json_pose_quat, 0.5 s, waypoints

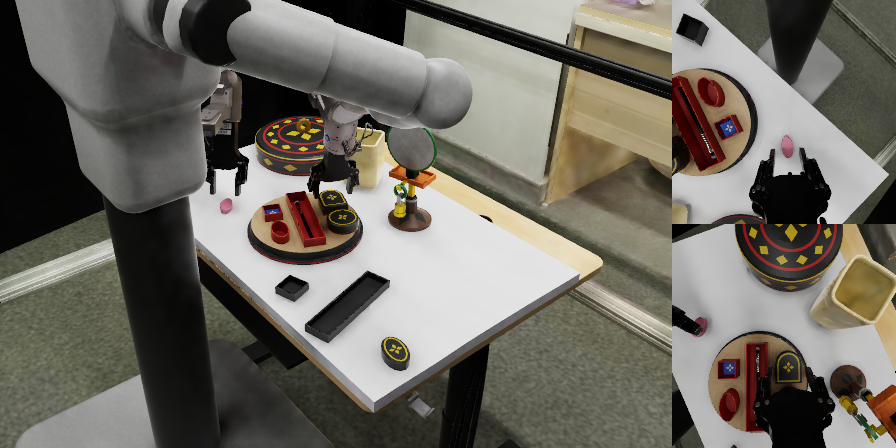R 377 23 67, 15 32 -93, 91 -40 1, 60. L 227 187 48, -24 -23 -94, -69 72 0, 44. Camera -359 -932 783, 51 66 -55, 79 -61 0
{"right": {"position": [0.377, 0.023, 0.067], "rotation": [0.093, -0.823, -0.538, -0.155], "gripper": 0.060}, "left": {"position": [0.227, 0.187, 0.048], "rotation": [0.159, 0.368, -0.914, 0.062], "gripper": 0.044}}

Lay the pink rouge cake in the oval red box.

{"right": {"rotation": [0.093, -0.823, -0.538, -0.156], "gripper": 0.058}, "left": {"position": [0.226, 0.185, 0.018], "rotation": [0.160, 0.356, -0.919, 0.060], "gripper": 0.043}}
